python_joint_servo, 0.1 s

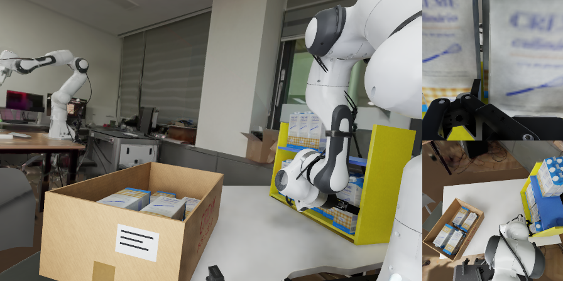R joints -15 46 -5 -120 -107 115 -15, 467 -388 111, 7 -96 -28, -100 -7 2, 87. Camera -176 382 359, 96 -29 -7, -28 -95 12
arm.servo_j([-0.256, 0.794, -0.084, -2.099, -1.859, 2.009, -0.268])
arm.gripper.move(0.087)

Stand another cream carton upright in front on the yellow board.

arm.servo_j([-0.253, 0.793, -0.084, -2.101, -1.853, 2.008, -0.268])
arm.gripper.move(0.088)
